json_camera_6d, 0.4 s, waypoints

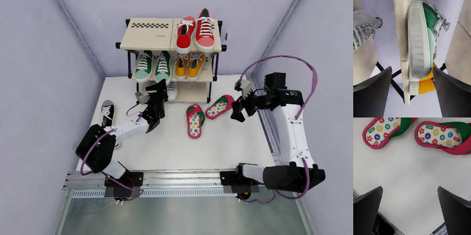R 293 -33 710, -47 -1 88, 70 -62 36, 87. L -70 -172 791, -12 -83 55, -1 -55 -83, 63. Camera 849, -1 -50 -86
{"right": {"position": [0.293, -0.033, 0.710], "rotation": [-0.542, -0.786, -0.298, 0.699, -0.619, 0.358], "gripper": 0.087}, "left": {"position": [-0.070, -0.172, 0.791], "rotation": [-0.993, 0.108, -0.055, -0.014, -0.554, -0.832], "gripper": 0.063}}

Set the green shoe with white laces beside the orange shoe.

{"right": {"position": [0.293, -0.033, 0.710], "rotation": [-0.542, -0.785, -0.298, 0.699, -0.619, 0.358], "gripper": 0.088}, "left": {"position": [-0.076, -0.128, 0.757], "rotation": [-0.990, 0.129, -0.064, -0.019, -0.555, -0.832], "gripper": 0.088}}
